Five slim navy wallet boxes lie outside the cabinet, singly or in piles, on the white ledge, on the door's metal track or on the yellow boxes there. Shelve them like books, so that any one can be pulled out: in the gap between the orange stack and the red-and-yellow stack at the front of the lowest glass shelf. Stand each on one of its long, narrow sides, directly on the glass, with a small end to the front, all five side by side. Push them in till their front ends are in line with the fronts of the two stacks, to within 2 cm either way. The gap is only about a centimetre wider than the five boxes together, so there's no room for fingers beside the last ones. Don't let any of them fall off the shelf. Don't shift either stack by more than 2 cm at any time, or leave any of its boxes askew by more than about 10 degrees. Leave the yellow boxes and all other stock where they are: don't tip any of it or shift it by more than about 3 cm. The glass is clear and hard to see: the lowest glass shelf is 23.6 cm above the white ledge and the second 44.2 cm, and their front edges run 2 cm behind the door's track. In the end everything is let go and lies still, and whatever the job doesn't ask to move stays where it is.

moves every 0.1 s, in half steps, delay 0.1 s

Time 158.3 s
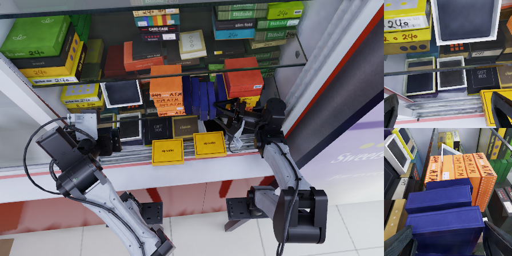C560 R514653352405501530500400503072 L426647332495553585600503504097

R497510495500500502521
R496510497
R493508472498484502500
R487504449496466501500
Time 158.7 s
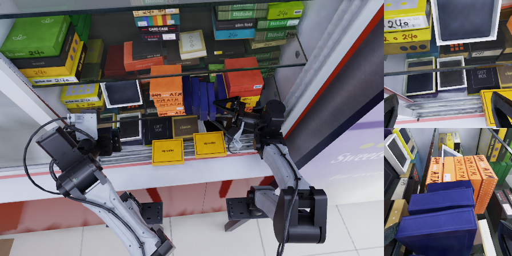C560 R513654351405500530500400500097 L426647332495553585600503504097

R486504430496456501500
R489502419496448499500
R486508443492470501500
R485510469488494500500
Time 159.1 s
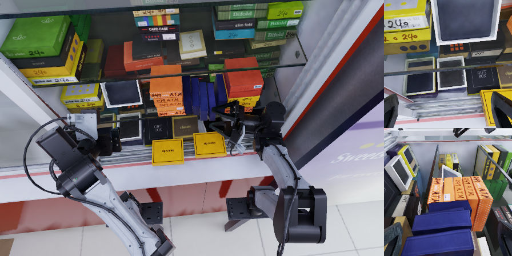C560 R512654344401500513500400499097 L426647332495553585600503504097

R482508485488514500492
R484504497490526498492
R484506507492534499484
R487514516490538498484
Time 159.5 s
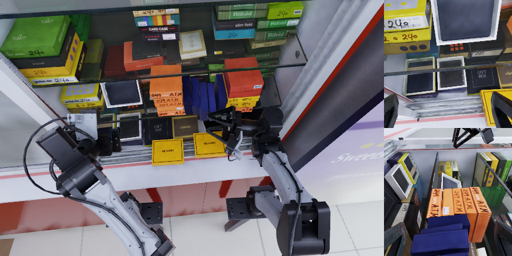C560 R508653339401499515500400499088 L426647332495553585600503504097

R488514520490540498484
R490508523494542499484
R492498535498530500484
R495494550502520500484
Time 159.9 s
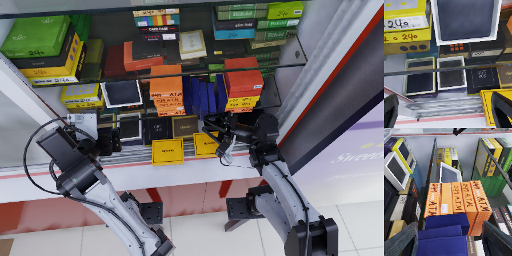C560 R505652339404499530501400499063 L426647332495553585600503504097

R502496547500512500484
R502490545502508500490
R502478535508504501500
R502472533510502502500
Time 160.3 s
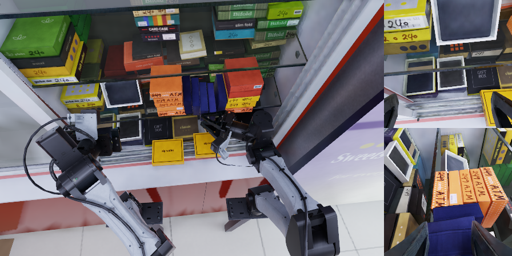C560 R504656345406502535500400504045 L426647332495553585600503504097

R502476531508502501500
R504480521508502501500
R505482519506502501500
R505486519
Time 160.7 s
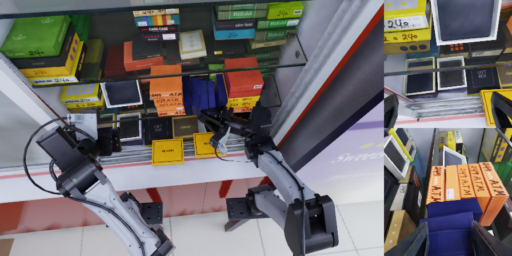C560 R503655349406501535500400502045 L426647332495553585600503504097

R506488523502502500500
R506490523
R505490519
R504490513
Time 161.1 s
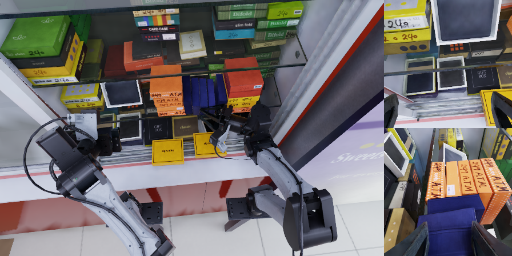C560 R503655351406501535500400503045 L426647332495553585600503504097

R504488511
R504486509
R504486509
R504486509
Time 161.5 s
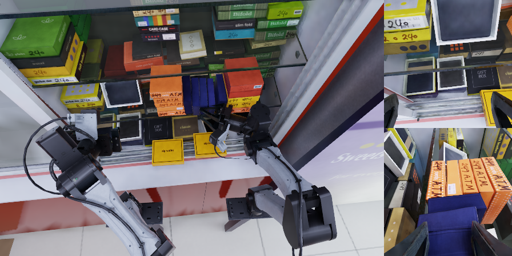C560 R503656351406501535500400502045 L426647332495553585600503504097

R504486509
R505488507
R504492503
hold
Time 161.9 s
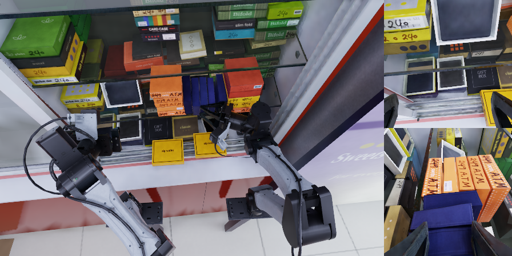C560 R504654353407500536500400501045 L426647332495553585600503504097

hold
hold
R501510484492500499500
R501520470486500497500
R507524442484500497525
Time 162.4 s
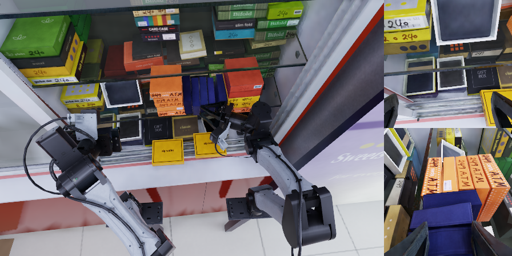C560 R504654352407501536500400502045 L426647332495553585600503504097

R510532423484500497525
R510540437482500497514
R514536437484498497530
R515532440486498497529
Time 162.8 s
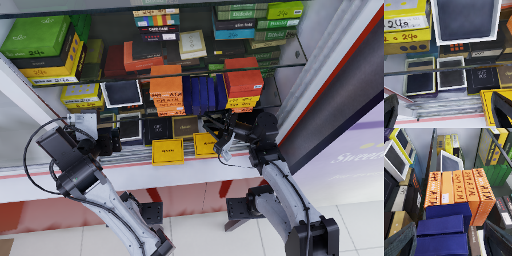C560 R506652342407501536500400502076 L426647332495553585600503504097

R518532436486496497515
R519522440492494499500
R517522452492494499500
R515528464490492498500
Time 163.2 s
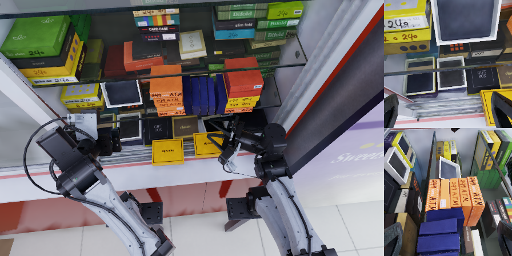C560 R510651333407500537500400500097 L426647332495553585600503504097

R510528467490492500500
R507526471492492501500
R502524476492492501500
R506520481494496501500
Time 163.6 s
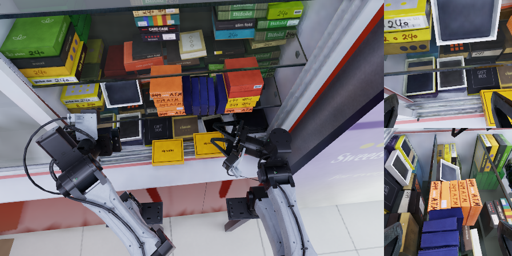C560 R512651329407500536500400500097 L426647332495553585600503504097

R509518485494498499500
R512516488496500499500
R512516490496500499500
R506514491
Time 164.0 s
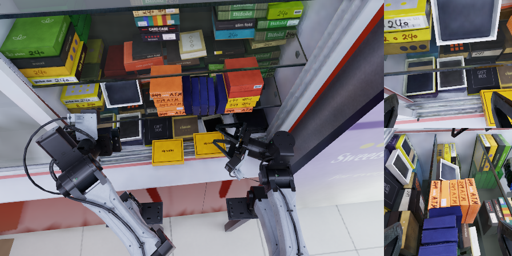C560 R514651328407500538500400500097 L426647332495553585600503504097

R500516490
R496516491496496501500
R497516493
R497516495
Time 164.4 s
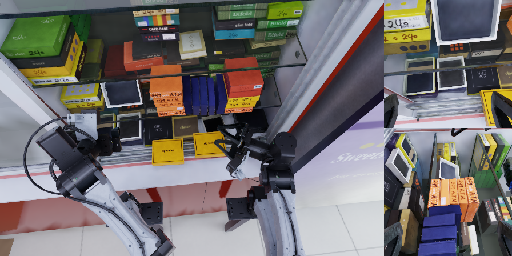C560 R515651327408499538500400499097 L426647332495553585600503504097

R498518498496496501500
R496514497
R498506498
hold
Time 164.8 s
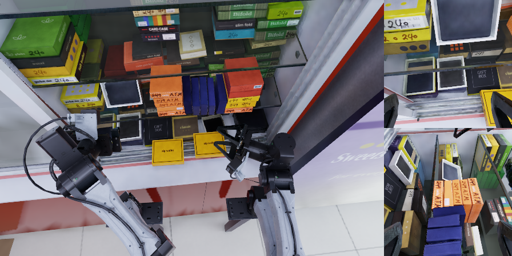C560 R515653327407500537500400501097 L426647332495553585600503504097

hold
hold
hold
hold
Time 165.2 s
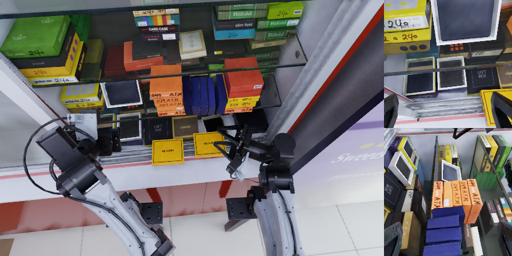C560 R515653327407500537501400500097 L426647332495553585600503504097

hold
hold
hold
hold
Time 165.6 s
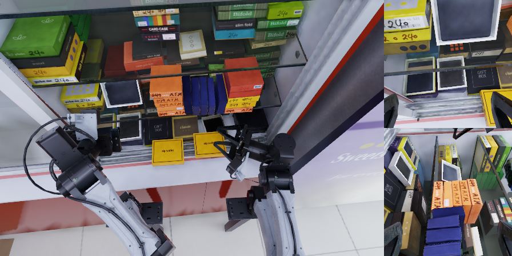C560 R515653327407500537501400500097 L426647332495553585600503504097

hold
hold
hold
hold
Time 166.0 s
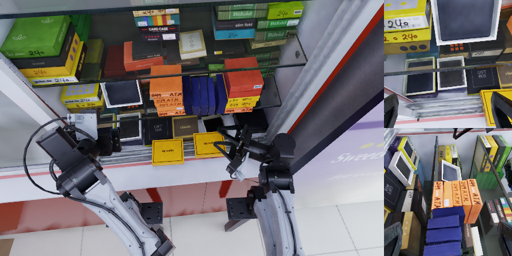C560 R515653327407500537501400500097 L426647332495553585600503504097

hold
hold
hold
hold
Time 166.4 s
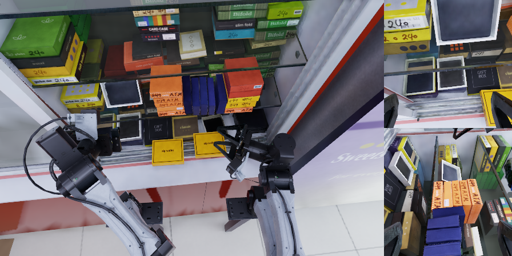C560 R515653327407500537501400500097 L426647332495553585600503504097

done
